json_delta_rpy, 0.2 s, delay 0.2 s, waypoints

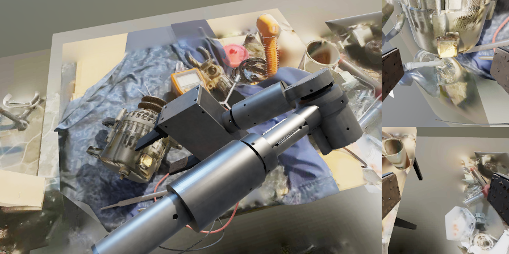R 368 -455 247, 77 -3 -64, -2 -100 2, 78. L 423 187 141, 13 73 -67, -43 -57 -70, 78. Camera 196 187 647, 47 -13 -87, -26 -97 0

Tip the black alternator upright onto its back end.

{"right": {"position": {"x": -0.2, "y": 0.1, "z": -0.2}, "rotation": {"roll": 0.0, "pitch": 0.0, "yaw": -0.1}, "grip": 0.48}, "left": {"position": {"x": 0.7, "y": 2.2, "z": -2.0}, "rotation": {"roll": -0.3, "pitch": 0.5, "yaw": -0.3}, "grip": 0.60}}
